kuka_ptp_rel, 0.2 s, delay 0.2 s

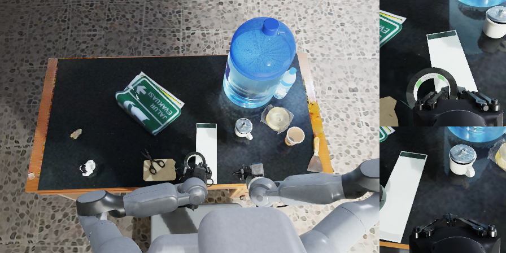R joints 27 33 -107 129 112 9 56, 373 -191 98, 51 5 -86, 12 -99 2, 0. L joints 24 -60 55 -109 -87 19 -70, 399 -20 60, 59 -17 -79, -26 -96 1, 16. Camera 71 51 1381, 36 -1 -93, -3 -100 0

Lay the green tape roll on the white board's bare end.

L: PTP_REL {A1 1.70, A2 -2.79, A3 -0.35, A4 1.47, A5 1.49, A6 0.33, A7 -1.31}
L: GRIP(0.0)
